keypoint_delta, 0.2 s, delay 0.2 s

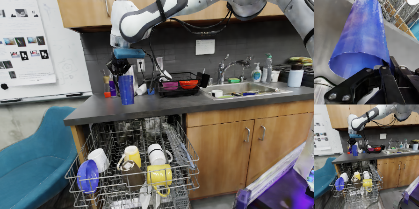R -211 109 786, -27 93 25, -79 -6 -61, 8. Camera 306, -2 32 95, 100 7 0

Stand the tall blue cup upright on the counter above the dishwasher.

R508515603490480538503485548
